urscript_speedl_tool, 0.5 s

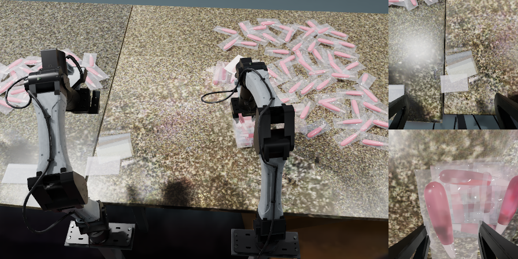R 180 998 759, 2 100 2, 99 -2 11, 55. L -335 798 653, 1 89 46, 100 0 -3, 98. Camera 1102, 0 81 58, 100 0 0

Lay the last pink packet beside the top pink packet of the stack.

speedl(in_tool([-0.001, 0.001, 0.003, 0.00, -0.01, 0.00]), a=5) # right
rq_move(126) # right
speedl(in_tool([0.000, 0.000, 0.000, 0.00, 0.00, 0.00]), a=5) # left
rq_move(0) # left
